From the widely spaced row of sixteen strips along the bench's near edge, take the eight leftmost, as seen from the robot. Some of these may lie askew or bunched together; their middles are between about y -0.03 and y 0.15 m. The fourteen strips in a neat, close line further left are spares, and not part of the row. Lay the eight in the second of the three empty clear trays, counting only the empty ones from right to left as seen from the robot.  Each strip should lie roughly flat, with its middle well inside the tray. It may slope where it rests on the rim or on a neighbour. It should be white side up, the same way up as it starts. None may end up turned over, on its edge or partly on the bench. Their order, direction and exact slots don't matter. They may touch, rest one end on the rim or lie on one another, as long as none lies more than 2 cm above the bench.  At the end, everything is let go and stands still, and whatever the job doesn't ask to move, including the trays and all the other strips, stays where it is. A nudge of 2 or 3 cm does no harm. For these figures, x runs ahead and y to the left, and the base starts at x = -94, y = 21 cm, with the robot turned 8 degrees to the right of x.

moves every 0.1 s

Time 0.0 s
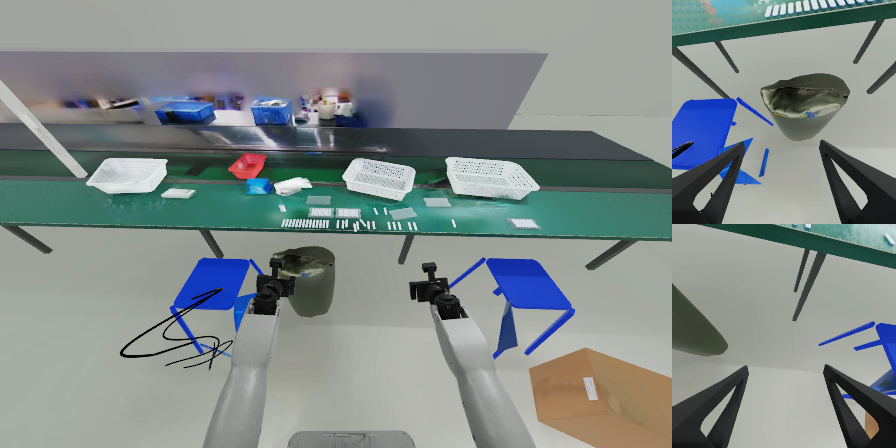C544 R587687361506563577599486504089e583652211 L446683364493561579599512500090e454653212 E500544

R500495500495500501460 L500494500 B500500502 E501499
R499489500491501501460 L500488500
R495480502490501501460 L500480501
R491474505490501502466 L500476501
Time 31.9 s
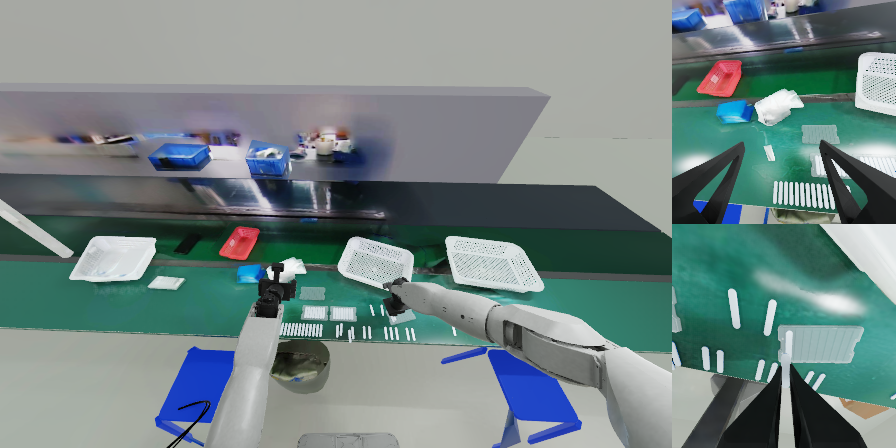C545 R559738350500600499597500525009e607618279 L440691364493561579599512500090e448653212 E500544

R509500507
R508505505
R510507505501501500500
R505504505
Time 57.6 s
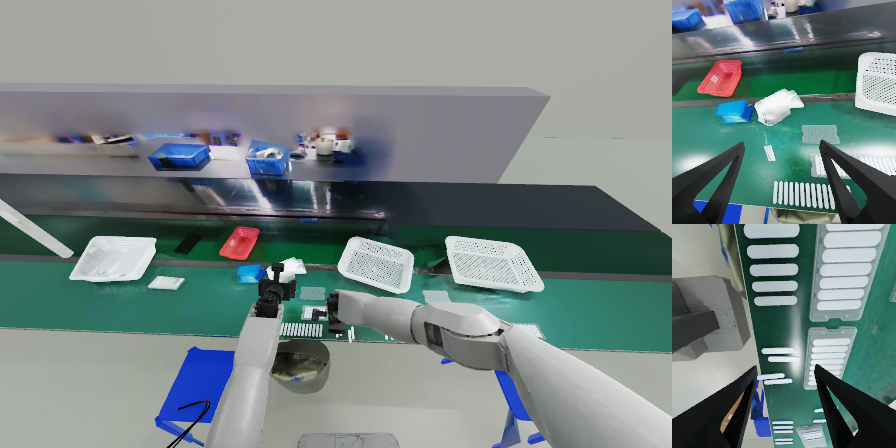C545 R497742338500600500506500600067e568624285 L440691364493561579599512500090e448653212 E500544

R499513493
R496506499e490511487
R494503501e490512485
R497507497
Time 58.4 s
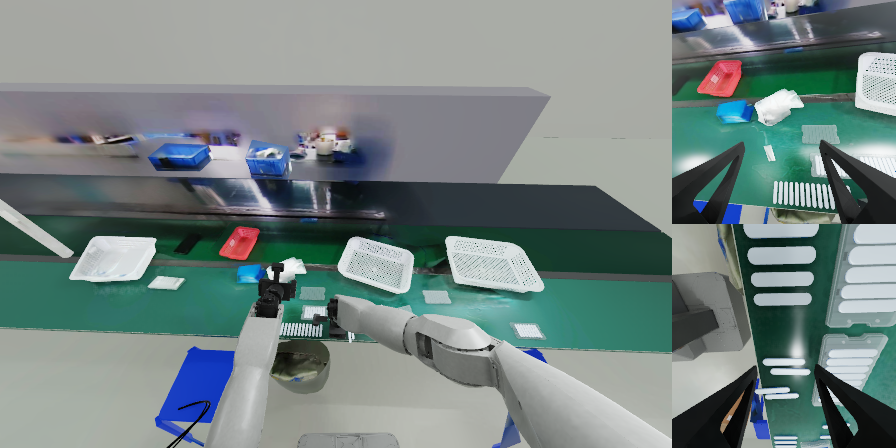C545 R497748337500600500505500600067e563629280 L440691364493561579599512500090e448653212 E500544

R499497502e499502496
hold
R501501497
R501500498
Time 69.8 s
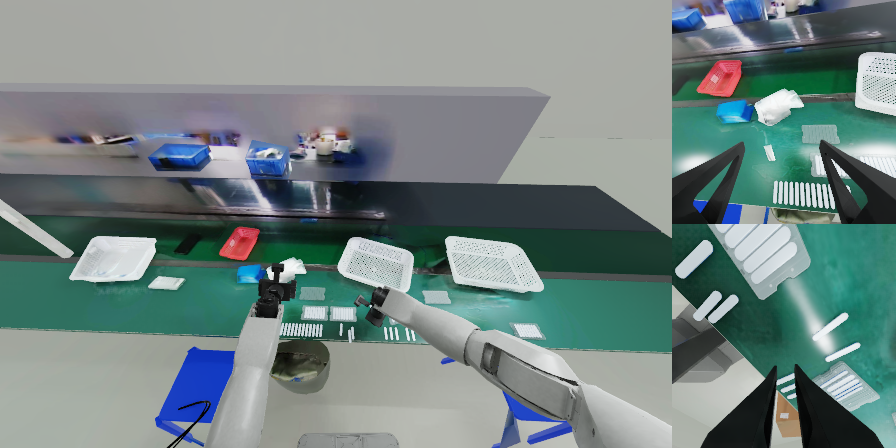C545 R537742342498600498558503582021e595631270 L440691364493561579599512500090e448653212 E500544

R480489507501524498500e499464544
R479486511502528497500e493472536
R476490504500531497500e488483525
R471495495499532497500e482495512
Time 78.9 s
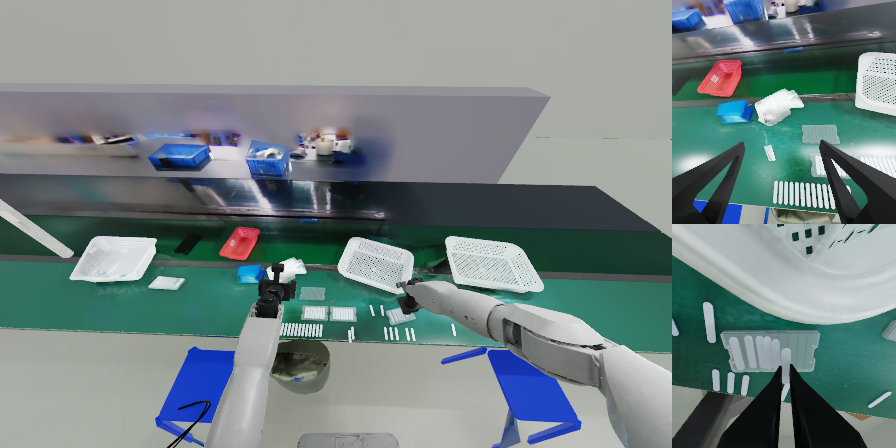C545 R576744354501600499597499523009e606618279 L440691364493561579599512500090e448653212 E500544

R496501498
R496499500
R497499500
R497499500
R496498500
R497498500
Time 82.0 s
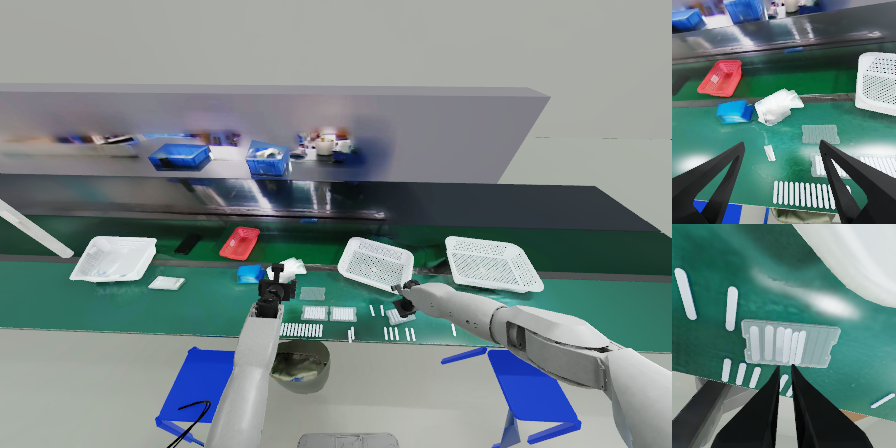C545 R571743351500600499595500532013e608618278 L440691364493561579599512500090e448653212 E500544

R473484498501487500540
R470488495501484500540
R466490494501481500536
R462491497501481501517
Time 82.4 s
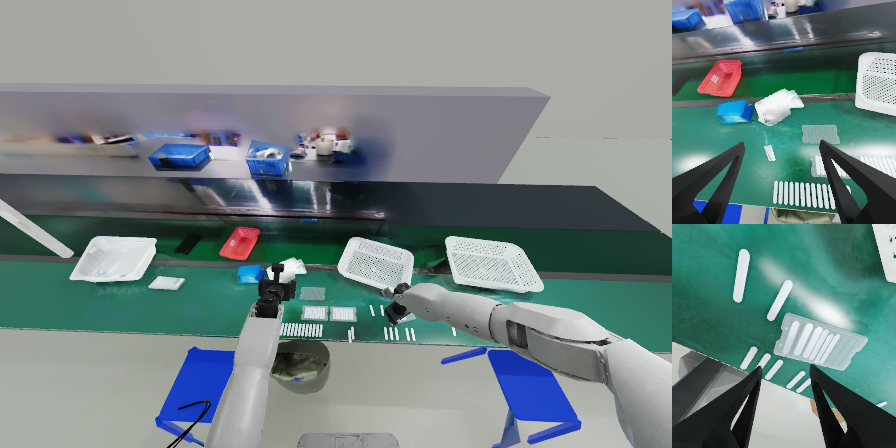C545 R560741346501600498584500554059e608616280 L440691364493561579599512500090e448653212 E500544

R463491500502481501507e488500505
R465491500502481501500e489502503
R467493496501482501500
R469497491500482500500
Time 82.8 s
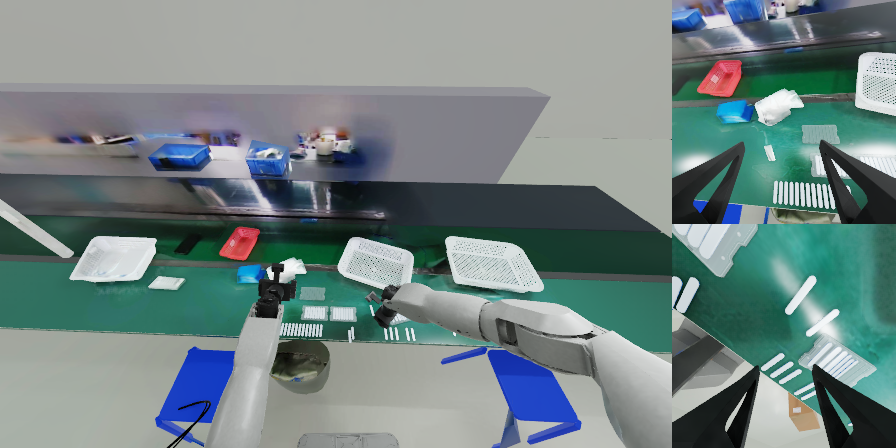C545 R549740344501600499569500572062e605616283 L440691364493561579599512500090e448653212 E500544

R468495495501481500500
R465490502503481501500e487502503
R463488505503481502500e487505500
R465493498502482502500
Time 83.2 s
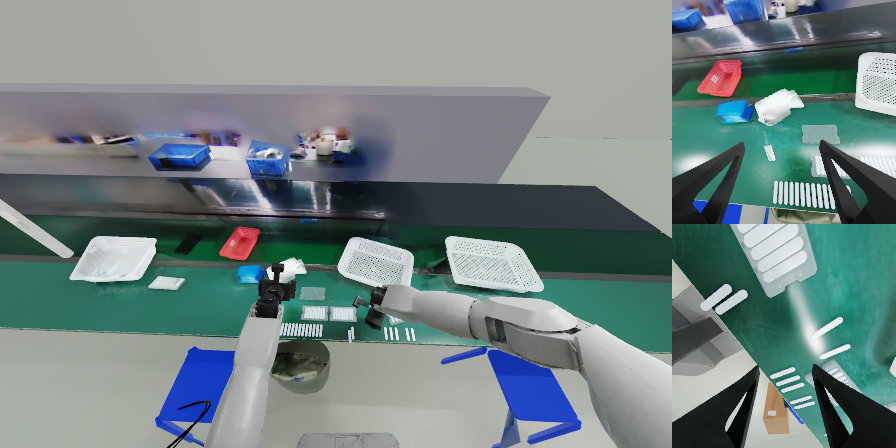C545 R537739341501600500544499590062e599616285 L440691364493561579599512500090e448653212 E500544

R468500488500481500500
R466497491501481500500
R459490500502481502500e482504502
R455487504503481502500e481507499
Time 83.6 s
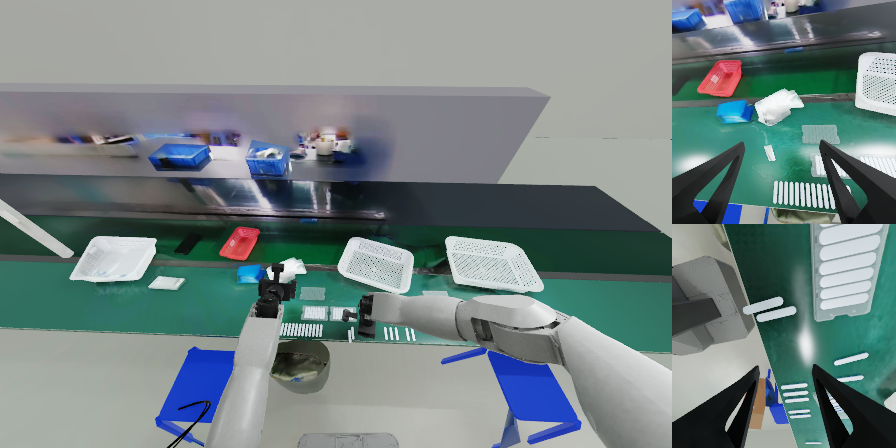C545 R526739336502600500519500598062e593616287 L440691364493561579599512500090e448653212 E500544

R458494497502484502500
R464502485499486501500
R470500490500489501500
R478501502502493501500e486513489
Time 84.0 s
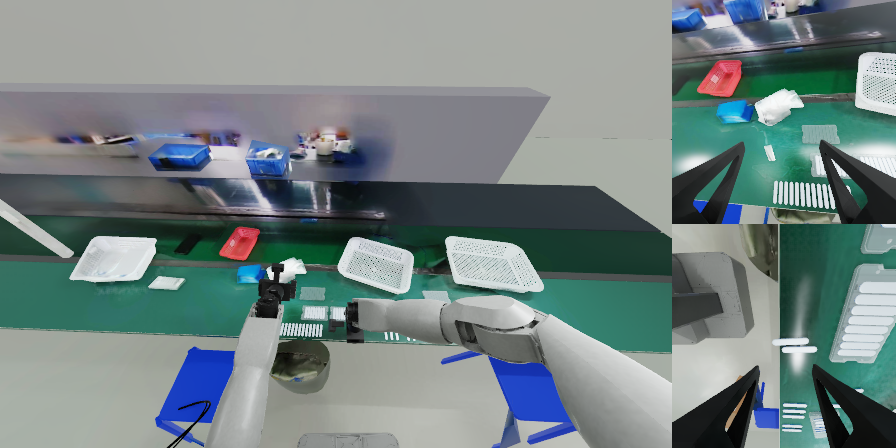C545 R513741330501600498500502600062e585619288 L440691364493561579599512500090e448653212 E500544

R485503508503495501500e488517485
R491510503
R497514490499498500500
R495510494
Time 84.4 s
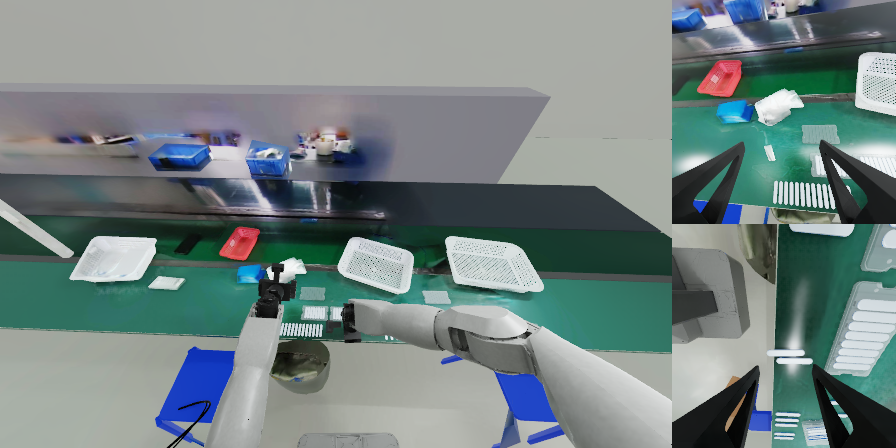C545 R512745330501600499496501600062e582623284 L440691364493561579599512500090e448653212 E500544

R494503503e493513485
R493501507e493515483
R496506501
R502511494
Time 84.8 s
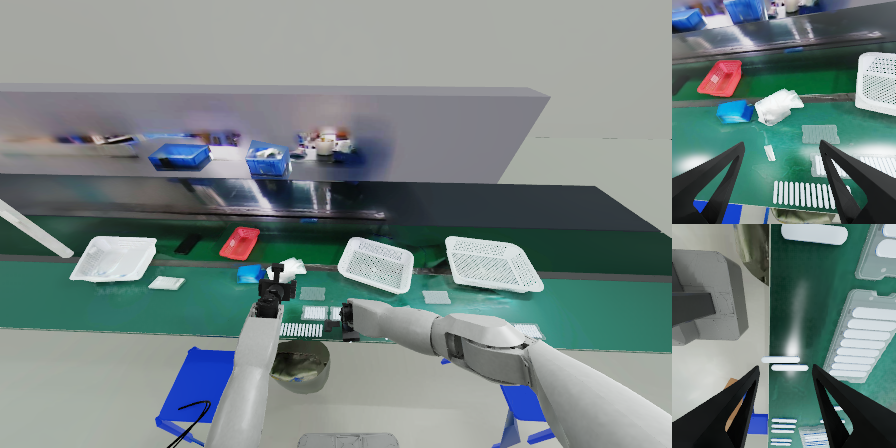C545 R510747332501600500495500600062e580627280 L440691364493561579599512500090e448653212 E500544

R500505498
R496498503e497506491
R495495505e497505492
R496497503
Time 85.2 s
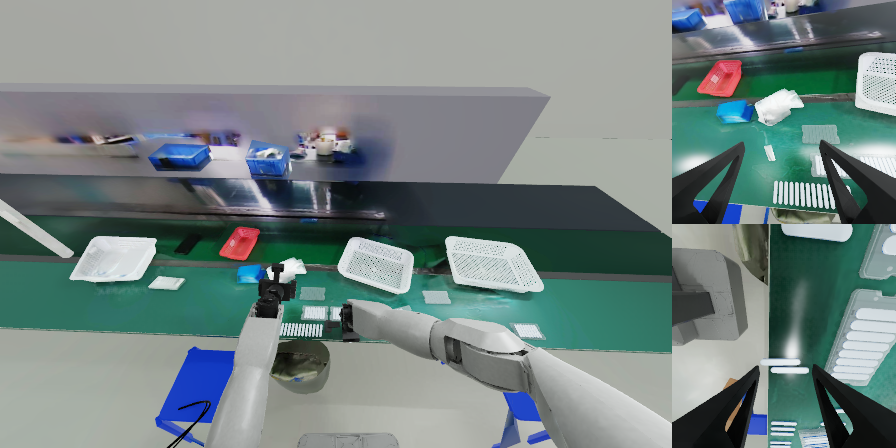C545 R510747332501600500495500600062e579629278 L440691364493561579599512500090e448653212 E500544

hold
hold
R499497503
R499497503
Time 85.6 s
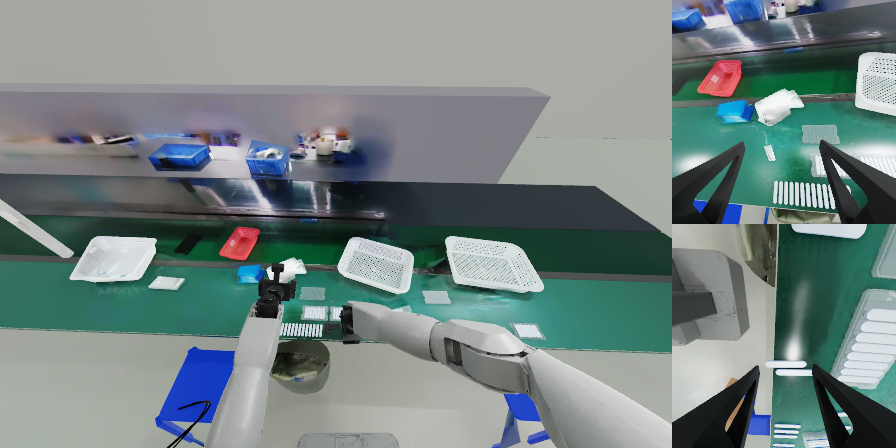C545 R510748331500600500495500600062e579630277 L440691364493561579599512500090e448653212 E500544

R500497503
R500497501
R500498500
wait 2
R500498500
R500500499
R499502498
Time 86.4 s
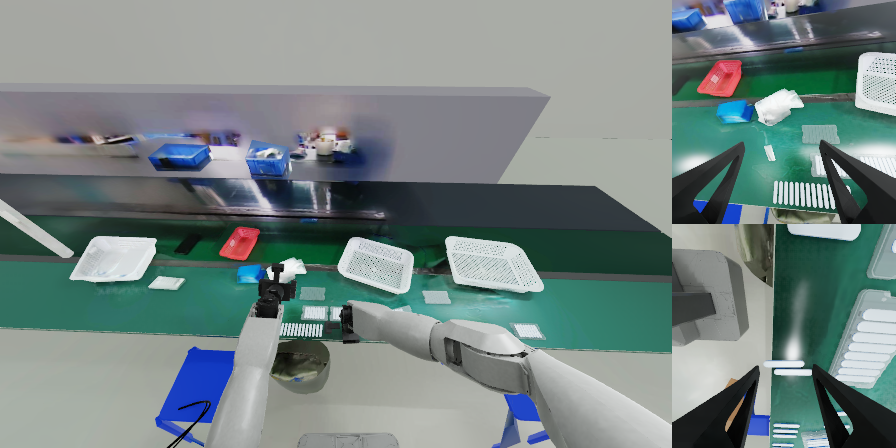C545 R510748331500600500496500600062e579630277 L440691364493561579599512500090e448653212 E500544

R499503498
R499503499
R498501499e496504494
Re497503494
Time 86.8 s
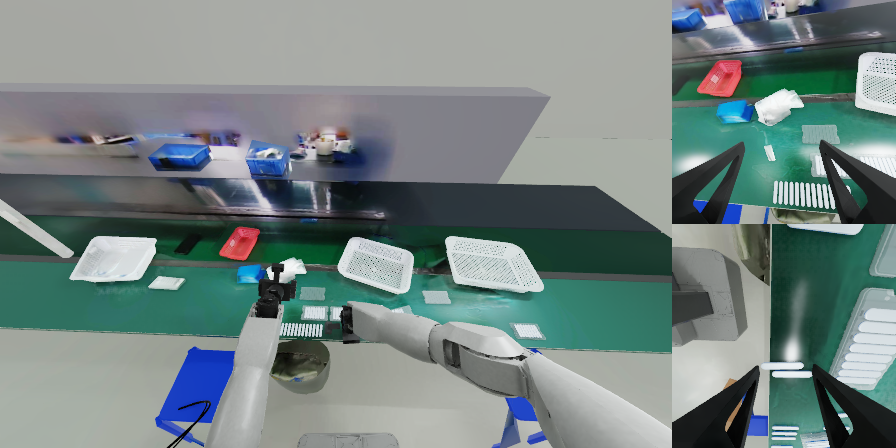C545 R510749332500600501496499600062e578631276 L440691364493561579599512500090e448653212 E500544

R499500497
R500500496
R500499498
hold
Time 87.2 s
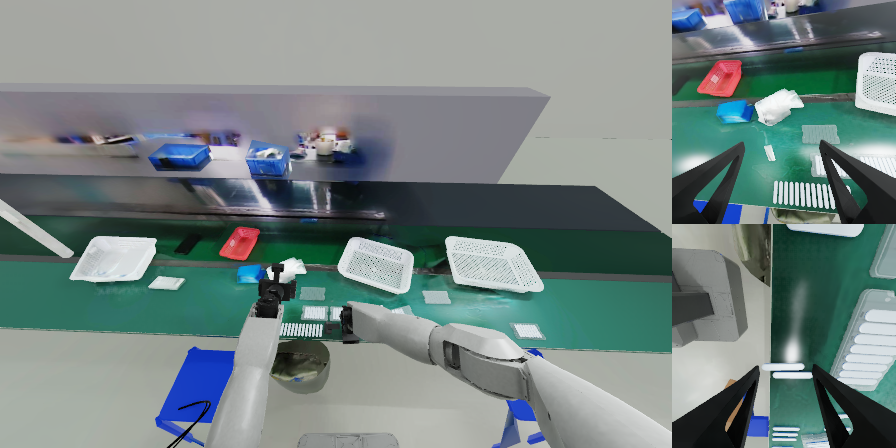C545 R510749332500600501496499600062e578631275 L440691364493561579599512500090e448653212 E500544

hold
hold
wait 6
R500499499500499500500
R500500498
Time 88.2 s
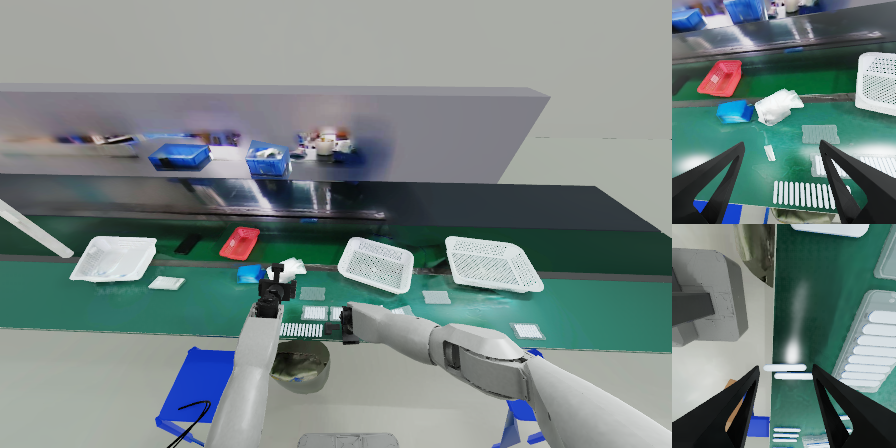C545 R510750331500600500495500600062e577632275 L440691364493561579599512500090e448653212 E500544

R500502499
R500503500
R500504500
R499504499
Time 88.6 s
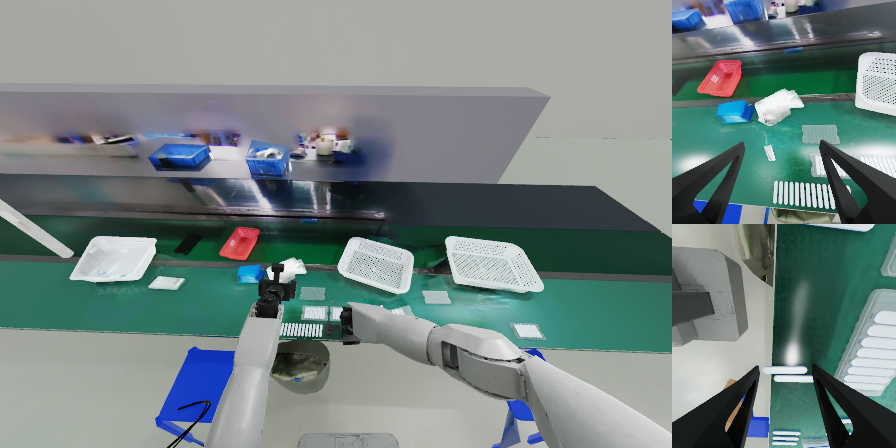C545 R510751331500600500495500600062e577632275 L440691364493561579599512500090e448653212 E500544

R499503498500500500494e494504493
R499502499500500500494e496504493
R499501497499500500489
R500500497499500500493
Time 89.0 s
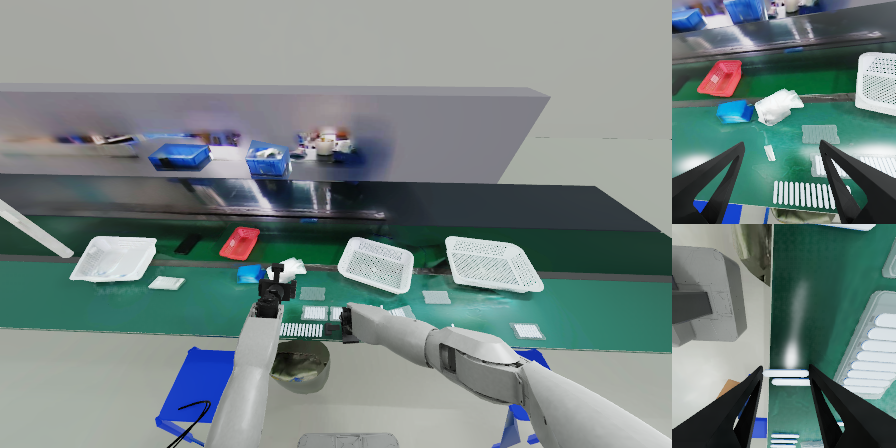C545 R510752332500600501494499600053e575633273 L440691364493561579599512500090e448653212 E500544

R500498497
R500498498
R501490498
R500481498
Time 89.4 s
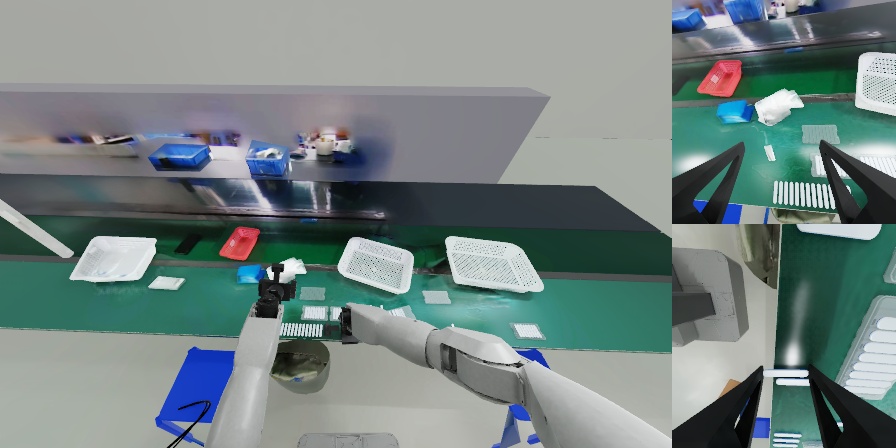C545 R508750330500600499494501600052e577632274 L440691364493561579599512500090e448653212 E500544

R512470505501499500500
R527463514501498499500
R540468522
R546477526503499498500e535486503
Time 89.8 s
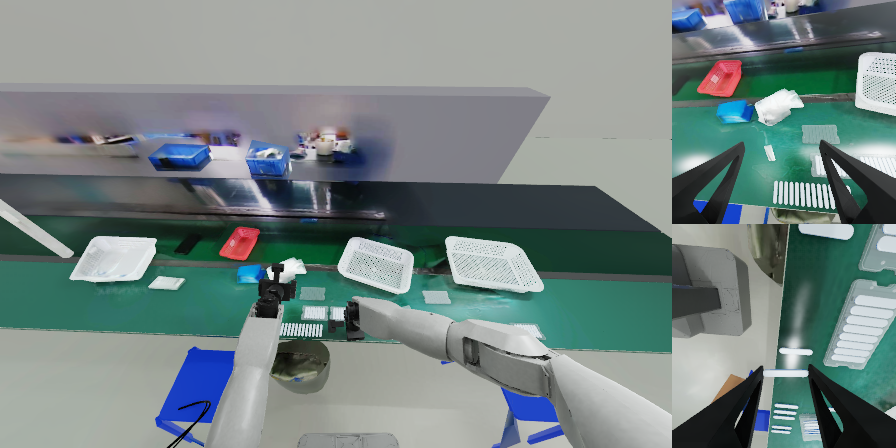C545 R516739332500600499491501600052e589628276 L440691364493561579599512500090e448653212 E500544

R542484521502498499500e530489499
R538491513
R538497510500497500500
R538498513500497499500
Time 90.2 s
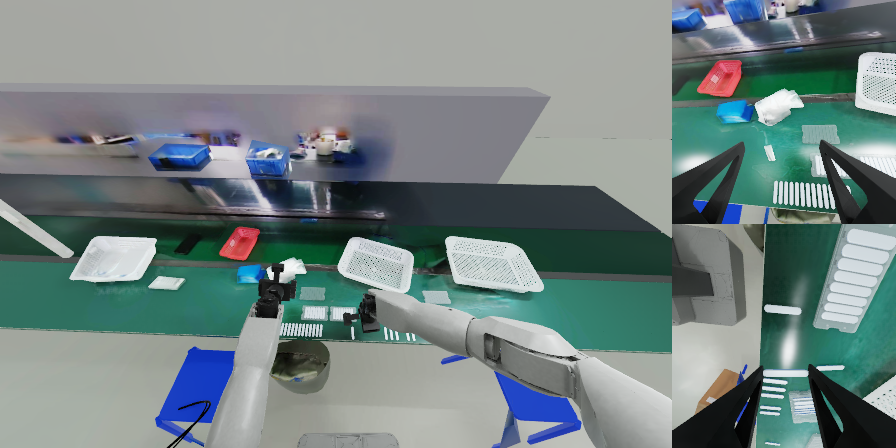C545 R530737337500600499488501599052e598625276 L440691364493561579599512500090e448653212 E500544

R538496517501497499500
R540494521502498499500
R542495520501498499500
R544497518501498499500
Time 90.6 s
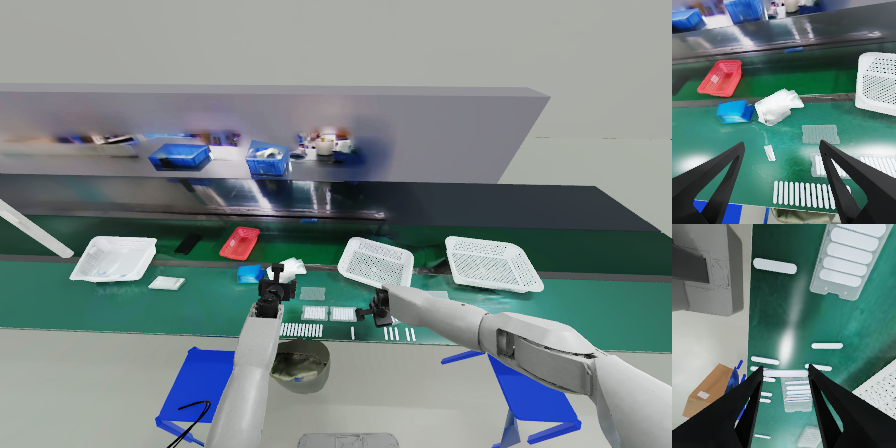C545 R543737343499600499484501599052e604622277 L440691364493561579599512500090e448653212 E500544

R543497517501497499500
R541497517
R541496518501498499500
R541496518
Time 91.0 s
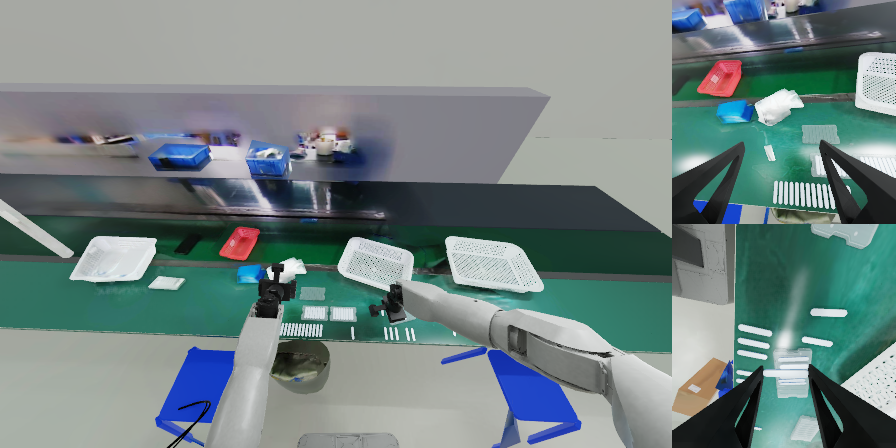C545 R557737348499600499480500598052e609619277 L440691364493561579599512500090e448653212 E500544

R540495517501498499500
R539497516
R536498515501498499500e505497498
R530498513e503498498
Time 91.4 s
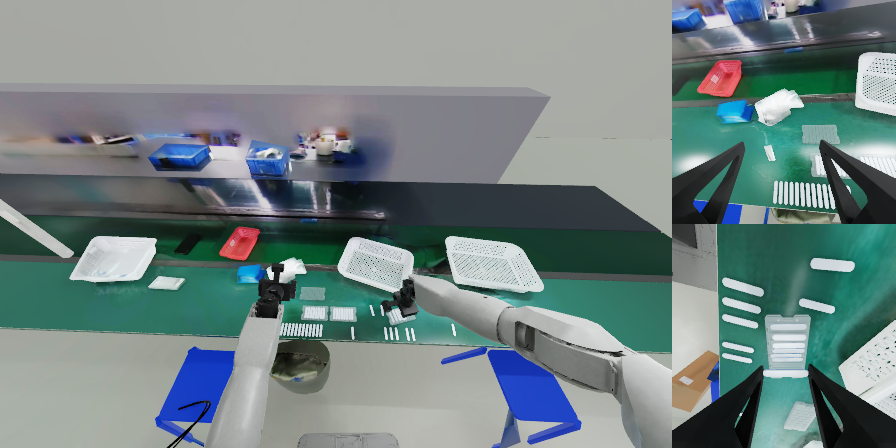C545 R570737354500600500477500597052e611617277 L440691364493561579599512500090e448653212 E500544

R518498508
R512504503
R509508503
R510509503
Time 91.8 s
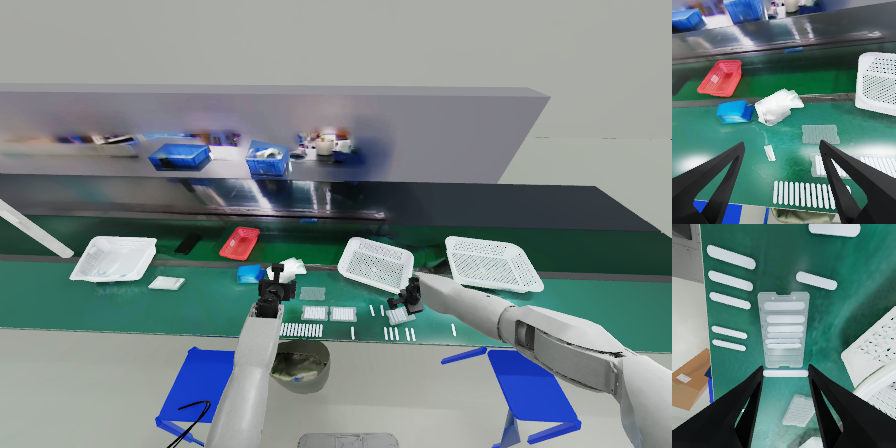C545 R576738356500600500477500597052e611618277 L440691364493561579599512500090e448653212 E500544

R505508501
R500506500
R499506500
R499507500
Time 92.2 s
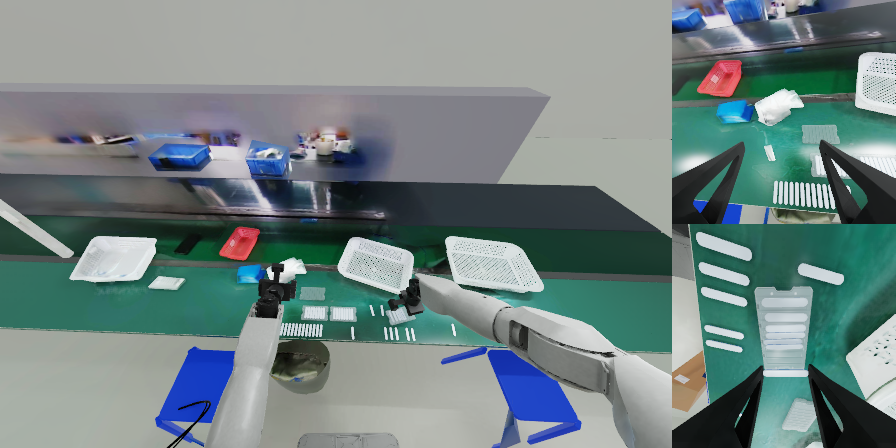C545 R577741356500600500477500597052e609619277 L440691364493561579599512500090e448653212 E500544

R499507500
R499507500
R499504500
hold
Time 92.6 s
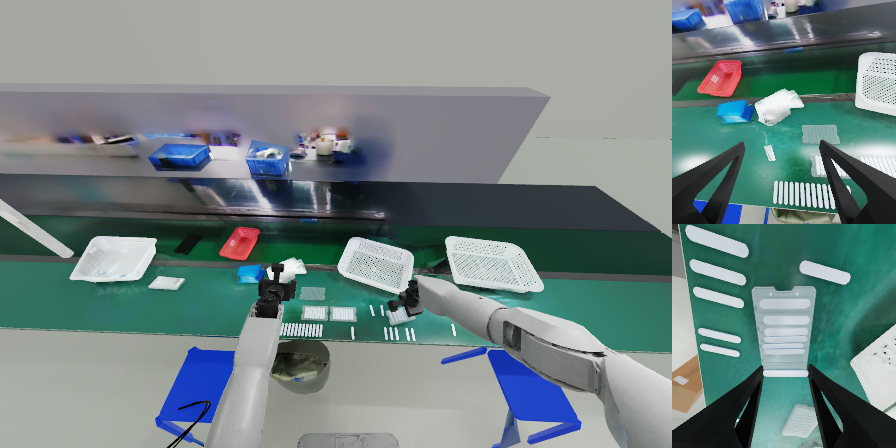C545 R577744356500600500477500597052e606620277 L440691364493561579599512500090e448653212 E500544

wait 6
R500498500
R500498500
R499498500
R499498500
R500498500
R499501498
R499504495
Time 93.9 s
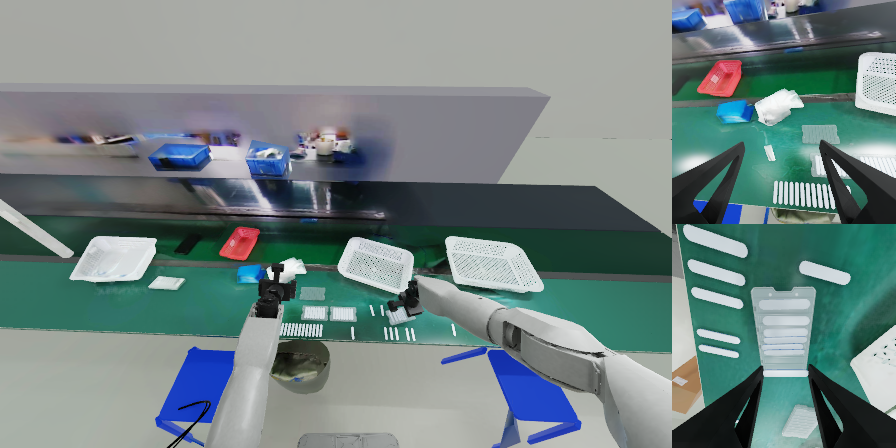C545 R577744356500600501477500597052e606620277 L440691364493561579599512500090e448653212 E500544

R499506495
R500507497
R500505499
R499503500
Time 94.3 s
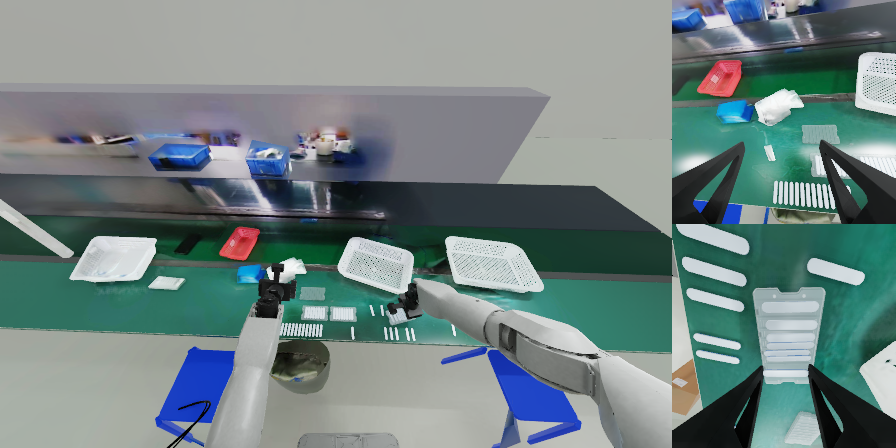C545 R577747355500600500477500597052e604622277 L440691364493561579599512500090e448653212 E500544

R499501501500499500508
R500500500500499500508
R500499500500500500506
R501498500
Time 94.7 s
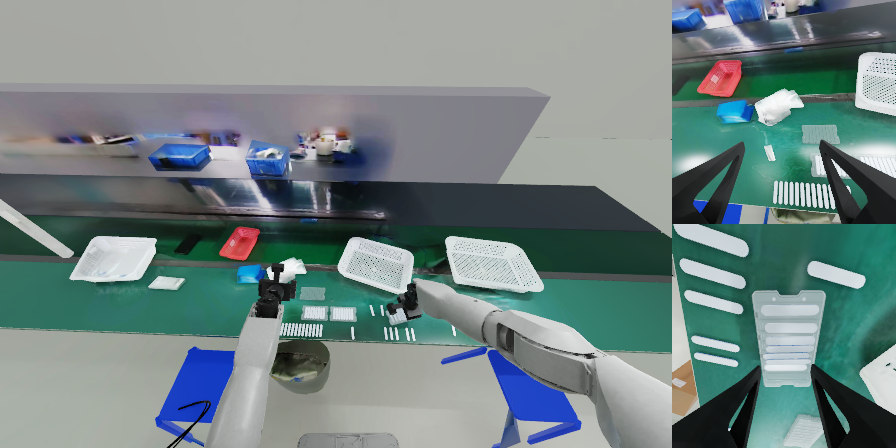C545 R576748355500600500477500597059e603622277 L440691364493561579599512500090e448653212 E500544

R500490500
R499481500500501500500
R488477497500508500500
R483478495500516499500
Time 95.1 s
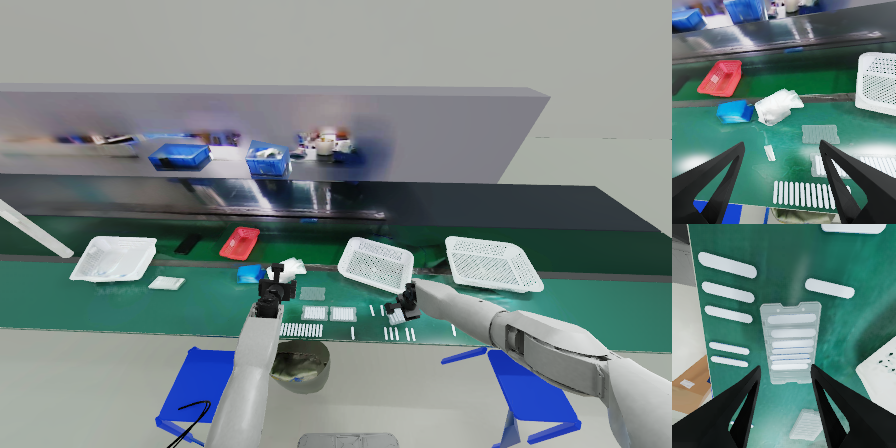C545 R573743353501600500484500599059e607621275 L440691364493561579599512500090e448653212 E500544

R475483495500518500463
R471491490499518501463
R471497486499518501476
R472500485499517501500
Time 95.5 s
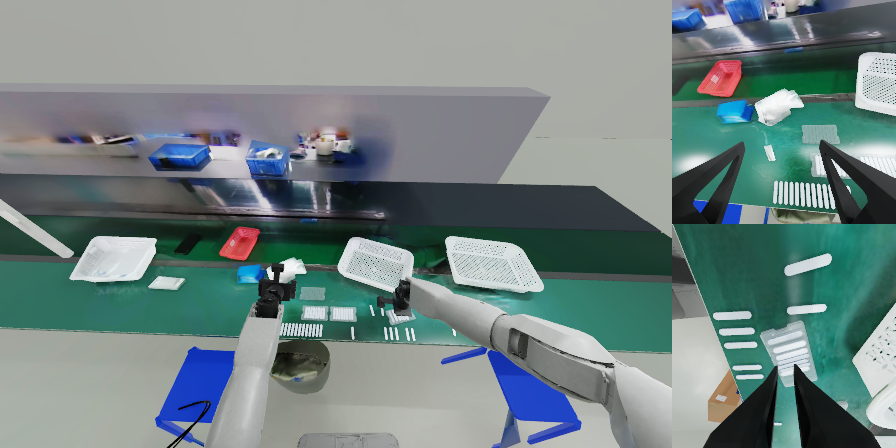C545 R564739351501600500511500599019e607623273 L440691364493561579599512500090e448653212 E500544

R474500488499517501500
R475499491500518500500
R475498492500518500500
R474499490499518501500
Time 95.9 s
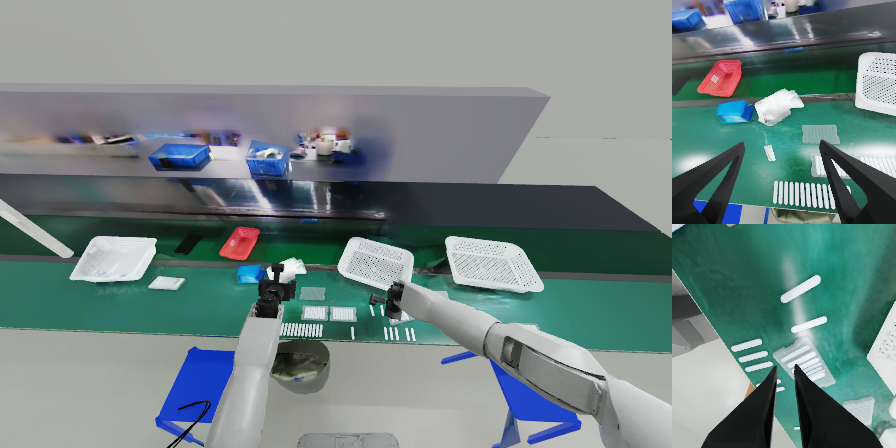C545 R556739348502600500537499593020e604627270 L440691364493561579599512500090e448653212 E500544

R475500489499518501500
R476501488499517501500
R476501487499517501500
R475501487499518501500
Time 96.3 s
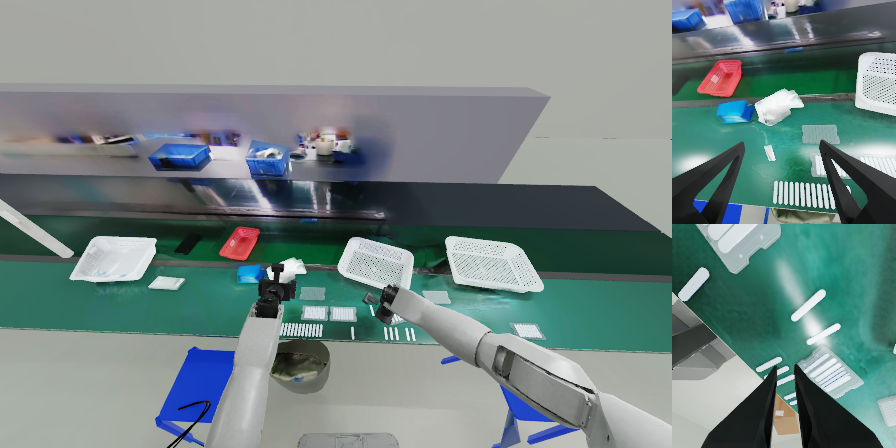C545 R546741343500600499557501582020e599631267 L440691364493561579599512500090e448653212 E500544

R478497492499519500500
R480489504501524499500e502469538
R481486508502528498500e498476530
R478489501501530498500e493487519
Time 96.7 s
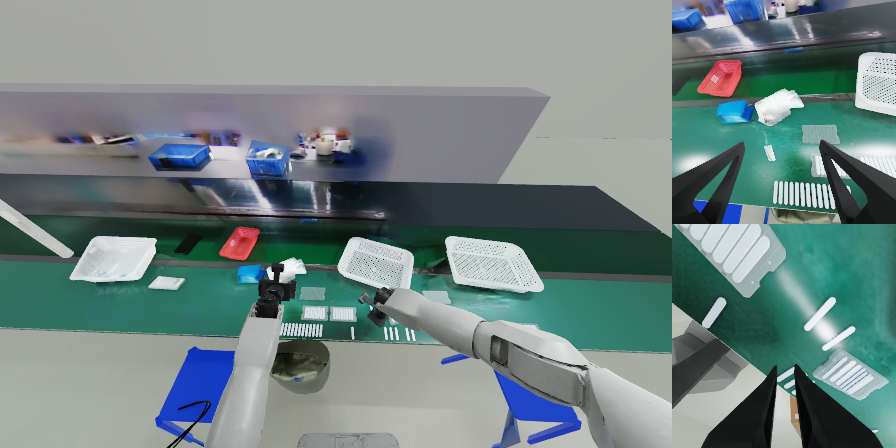C545 R541740343499600501571500570020e600627273 L440691364493561579599512500090e448653212 E500544

R473494492499531498500e488499506
R469497485498531498500e483508497
R462497483497530499500e479513492
R460498481497528501500e478515489
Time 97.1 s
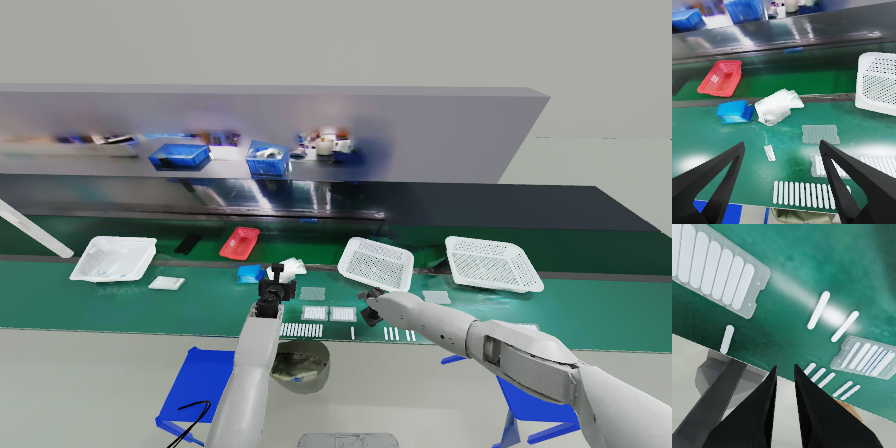C545 R534739341502600501590498543020e596628273 L440691364493561579599512500090e448653212 E500544

R461499482498525501500e478515488
R464500483499520501500
R466502485499517501500
R469503487499515502500
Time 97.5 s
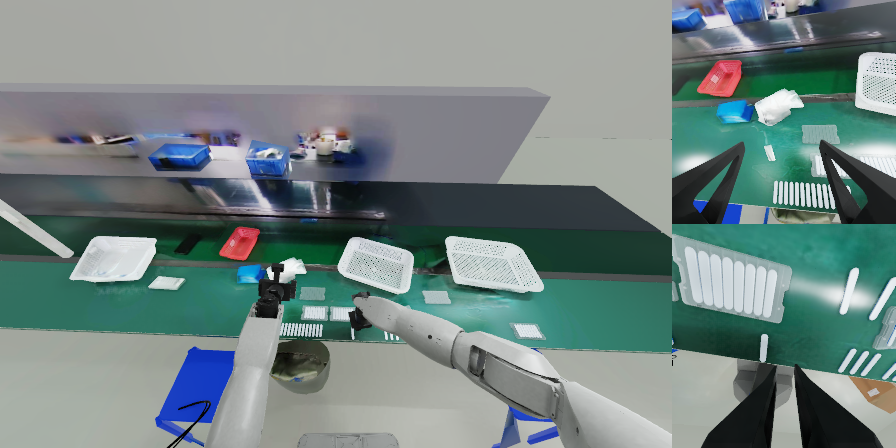C545 R521739336501600500599499516020e588634269 L440691364493561579599512500090e448653212 E500544

R475502490500511502500e487500502
R485507494500507501500e491496507
R494507501500504499500
R498505509501505499500
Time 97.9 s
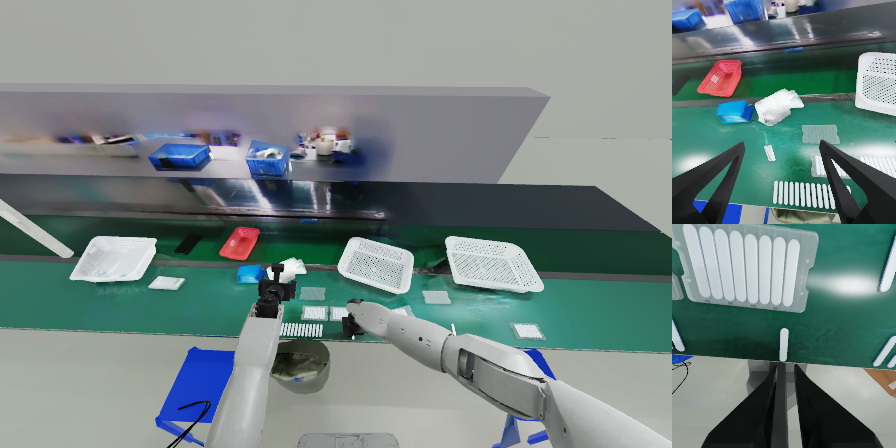C545 R515744332501600499600499506020e583635269 L440691364493561579599512500090e448653212 E500544

R495503506501504500500
R494504503
R495504502e495494508
R498505502e497493509
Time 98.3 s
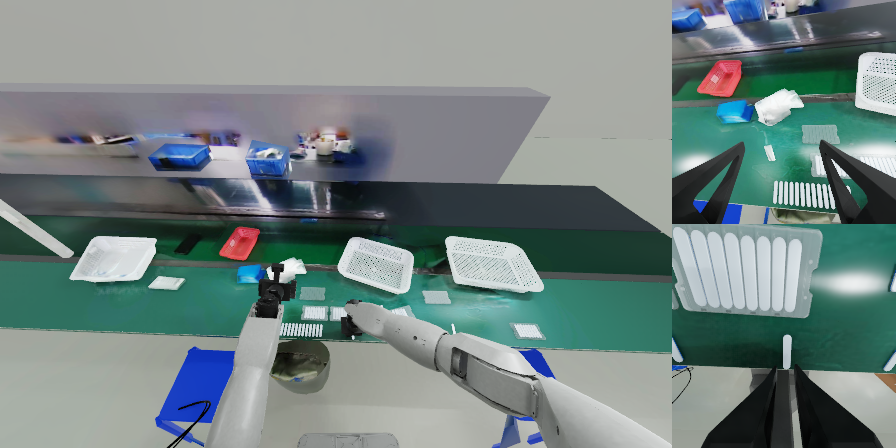C545 R514747331501600498600499503020e580635269 L440691364493561579599512500090e448653212 E500544

R501503505
R501500509
R499498507
R498497504
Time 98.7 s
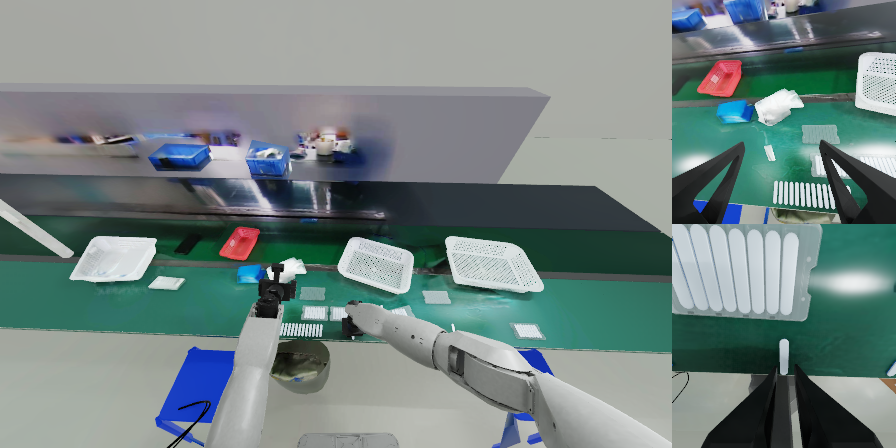C545 R514749332501600499600499503020e579635271 L440691364493561579599512500090e448653212 E500544

R498497503
R499497503
R499496504
R499496503
R499497503
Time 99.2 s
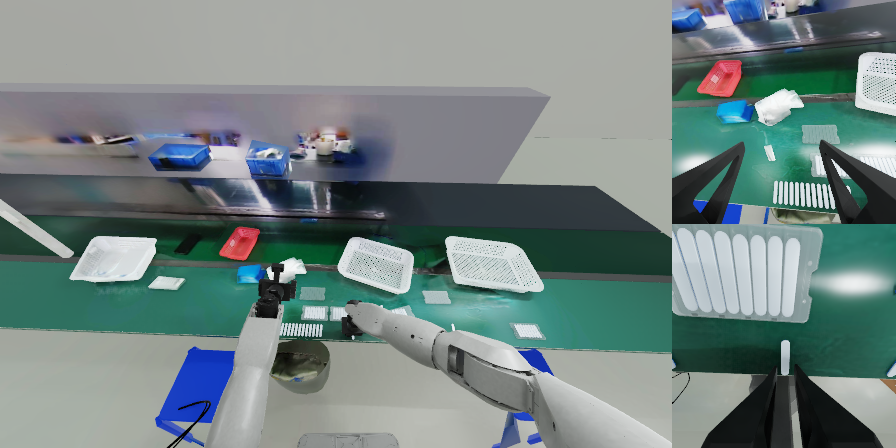C545 R514749333501600499600499503020e579634271 L440691364493561579599512500090e448653212 E500544

R499498501
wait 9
R501500500
R501502500500501501500
R501504500
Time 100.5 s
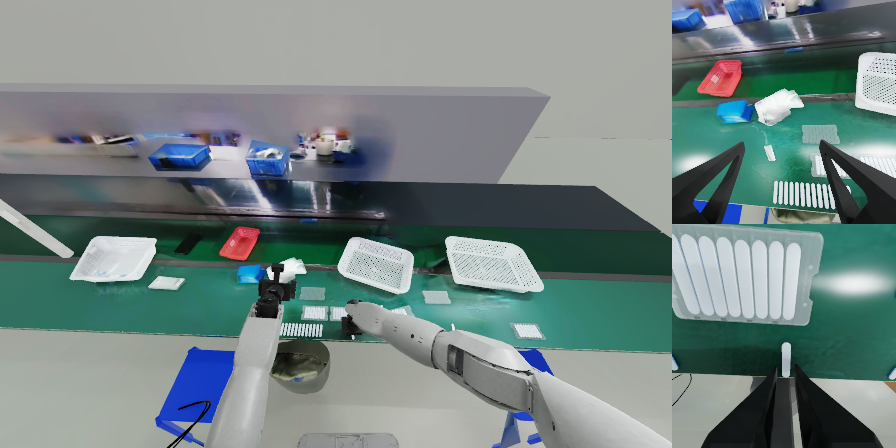C545 R514749334500600499600500502020e578634271 L440691364493561579599512500090e448653212 E500544

R501506499
R500505499
R499505498
R498502498500500500492e497495505
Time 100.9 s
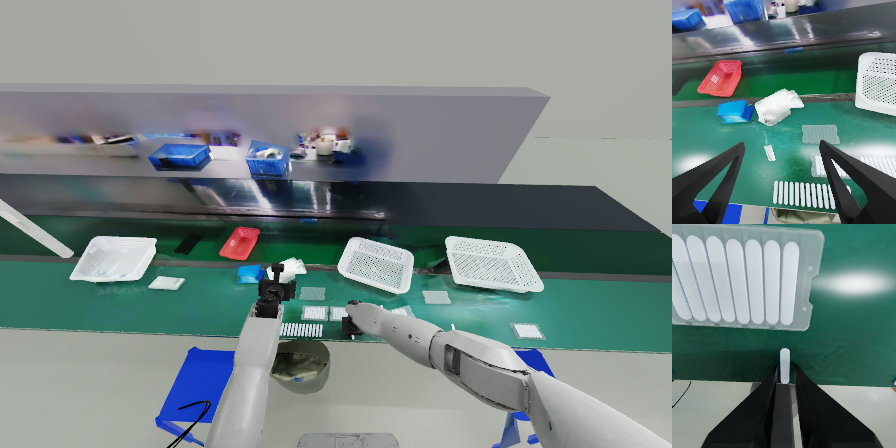C545 R514751334500600500600500502019e577634271 L440691364493561579599512500090e448653212 E500544

R500501498500500499492e498495505
R501499499499500500491
R503499500
R502499500
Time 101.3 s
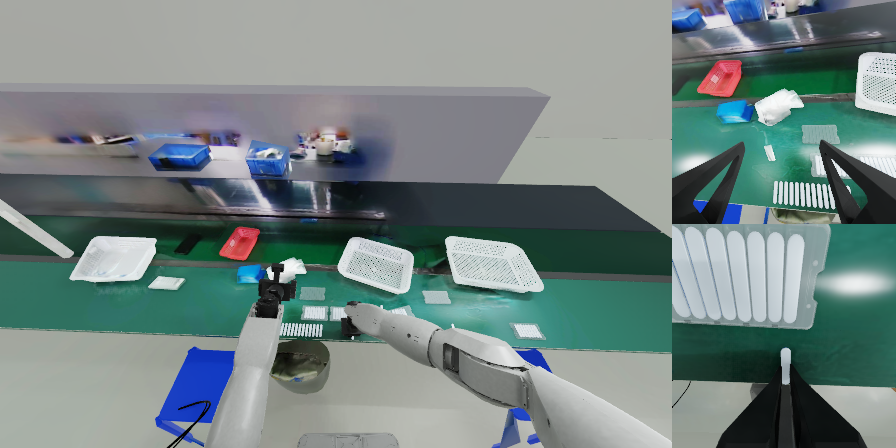C545 R514752334500600500600500502009e577634272 L440691364493561579599512500090e448653212 E500544

R502499499
R502490500
R501481500
R511471504500499500500
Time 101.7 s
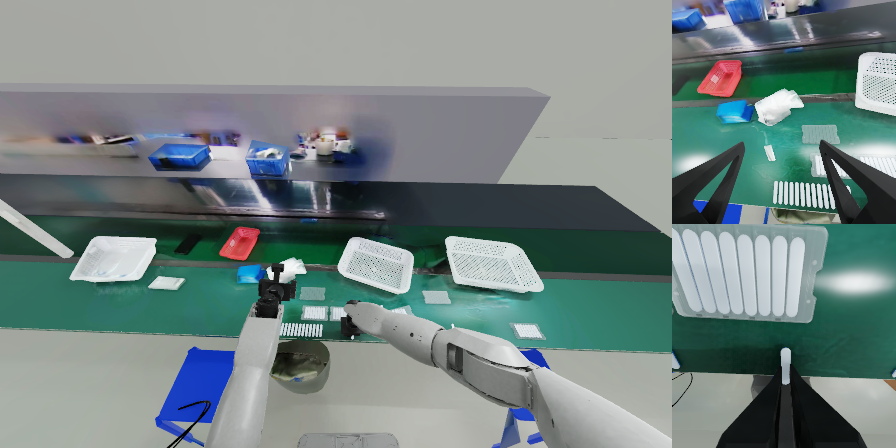C545 R513748333500600499600500502009e580633273 L440691364493561579599512500090e448653212 E500544

R524466508500498500500e540482509
R537471514501497500500e542479511
R544478521502497499500
R542484518
